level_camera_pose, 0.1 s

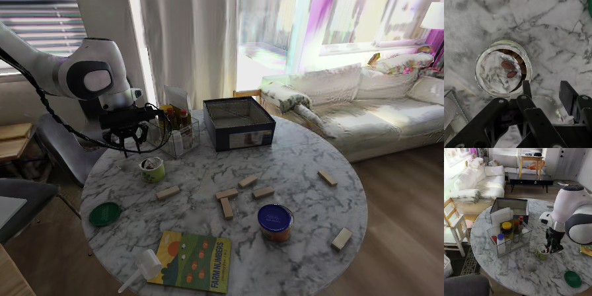R -296 439 589, 3 100 -4, -88 1 -47, 35. Camera 565, 1 58 82, 100 -1 0
R426610397503600496412501453035

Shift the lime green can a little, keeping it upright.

R428612400501600498414500449035
